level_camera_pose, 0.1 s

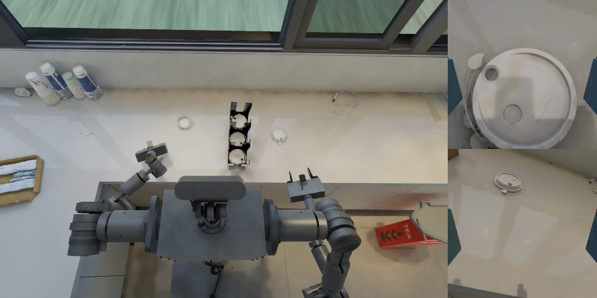R 393 1104 435, 1 39 92, 95 -28 11, 82. L -375 1182 608, -22 78 59, 93 -1 36, 82. Camera 1248, 1 89 46, 100 -1 0
R598776359501539592595472511082 L406796402478578559593499536082

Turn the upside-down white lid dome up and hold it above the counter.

L409788406478577559593499536043
